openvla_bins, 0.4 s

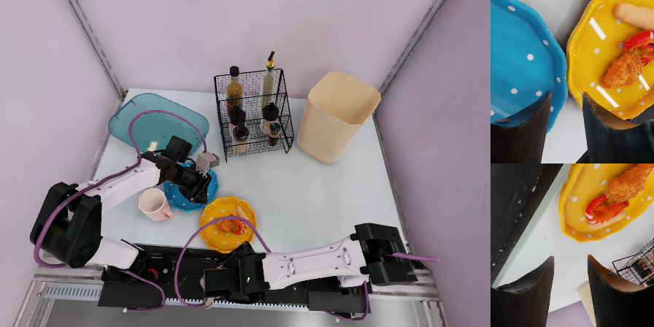R 2 254 753, -19 7 98, -53 -85 -5, 32. L -141 112 859, 55 36 75, 60 46 -66, 30. Camera 864, 2 -51 -86

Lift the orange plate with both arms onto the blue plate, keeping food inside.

128 129 129 127 128 127 94 128 128 128 128 128 128 88
